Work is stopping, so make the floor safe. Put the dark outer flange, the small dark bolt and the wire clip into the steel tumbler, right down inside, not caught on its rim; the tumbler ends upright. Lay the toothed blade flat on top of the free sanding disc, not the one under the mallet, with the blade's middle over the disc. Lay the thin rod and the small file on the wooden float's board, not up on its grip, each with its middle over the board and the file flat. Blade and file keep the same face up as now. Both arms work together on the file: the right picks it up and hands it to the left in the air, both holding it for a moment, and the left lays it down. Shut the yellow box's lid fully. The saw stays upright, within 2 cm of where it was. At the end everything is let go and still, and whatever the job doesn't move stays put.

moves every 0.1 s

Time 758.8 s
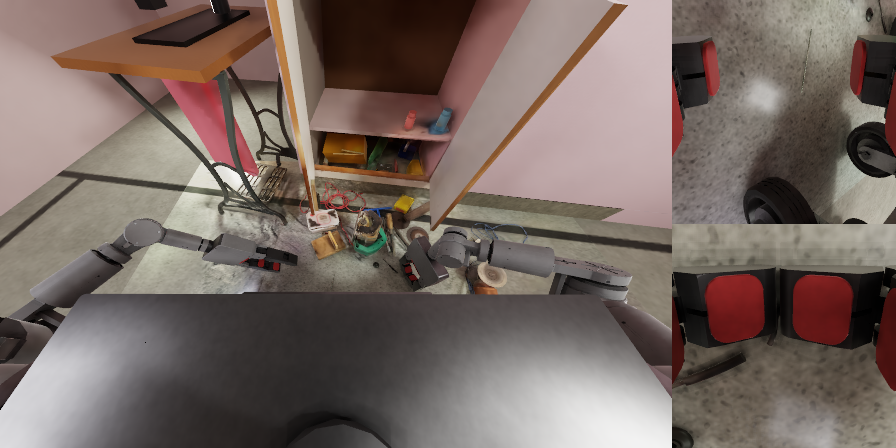C557 R592731322500600501528501404000e643596280 L447688323568573506573432494106e345601253 E500558

R501501497500493500500
R501500496500493500500
R501500495500492500500
R501499495500491500500
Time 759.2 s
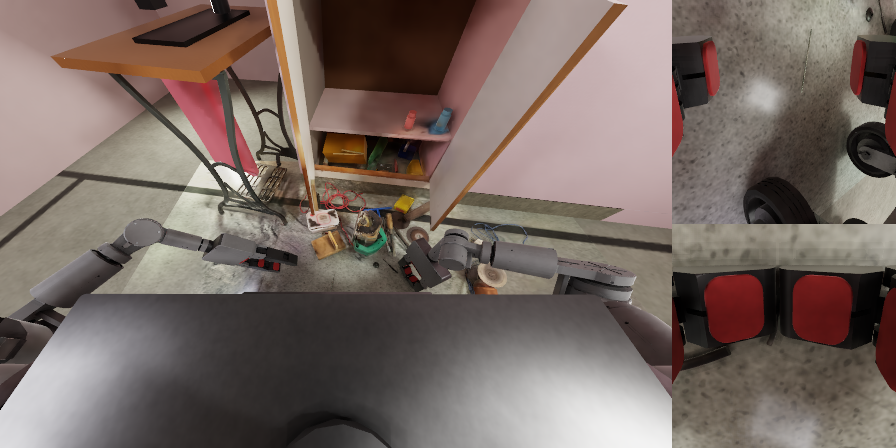C557 R592731320499600501539501408000e644596280 L447688323568573506573432494106e345601253 E500558

R501499495499491500500
R501500497499494500500
hold
hold
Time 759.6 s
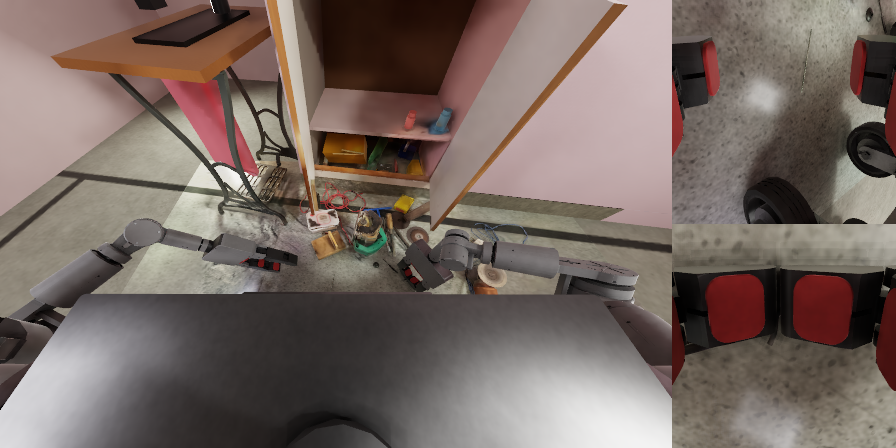C557 R592731318499600500545500411000e644595280 L447688323568573506573432494106e345601253 E500558

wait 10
R500497500
R500494500
R500490500
R500488500
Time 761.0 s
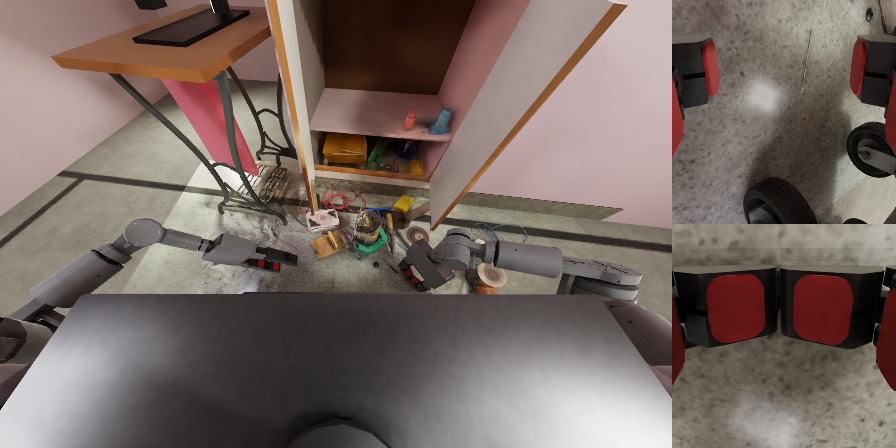C557 R592729317500600499546499411000e645594280 L447688323568573506573432494106e345601253 E500558

R500484501
R500480501
R500482501500500500540
R501485500500500500540
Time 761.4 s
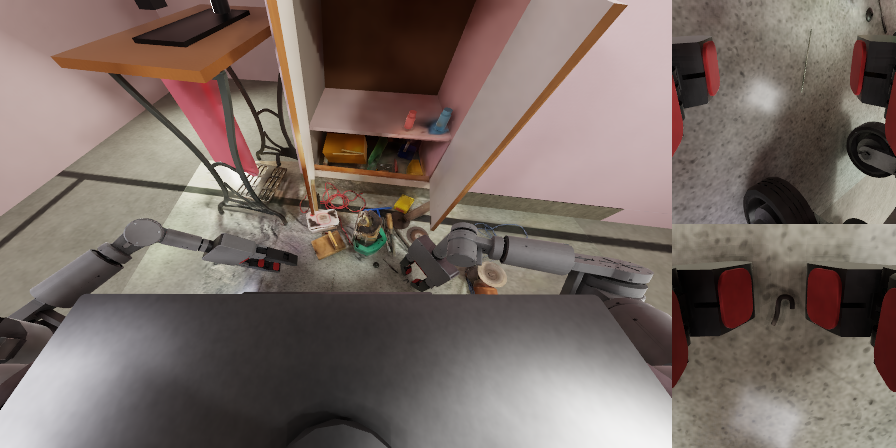C557 R592721317500600499546499411034e647592280 L447688323568573506573432494106e345601253 E500558

R500486500500501500540
R500486500500501500540
R500492501500500500540
R500498501500500500529
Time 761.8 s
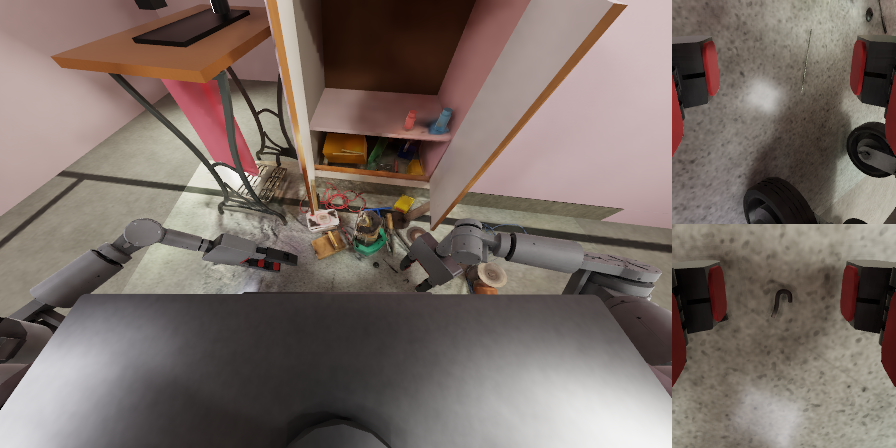C557 R592717317500600499545499411095e648590281 L447688323568573506573432494106e345601253 E500558

R500500500500500500513
hold
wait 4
R499500501500501500500e499501500
R496500505501504500500e497502501
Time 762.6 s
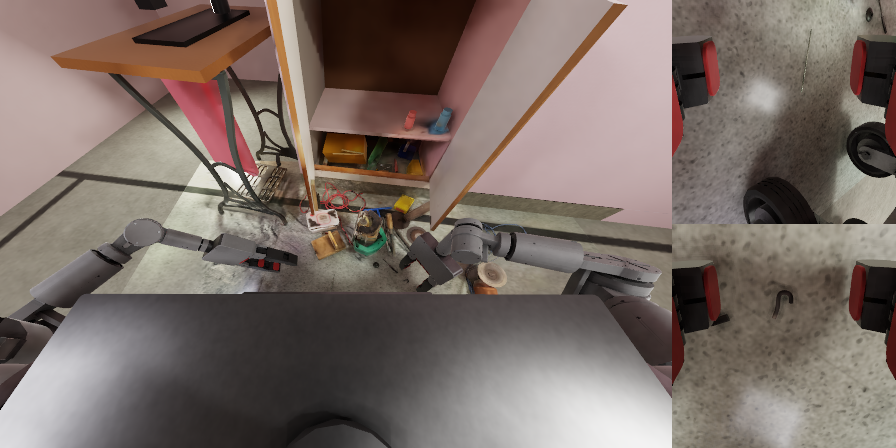C557 R592717318500600499544500410106e648590281 L447688323568573506573432494106e345601253 E500558

R493500510501508500500e493504503
R489499514502512500500e488506505
R485499517502516500500e485507506
R484499518502519500500e481508508
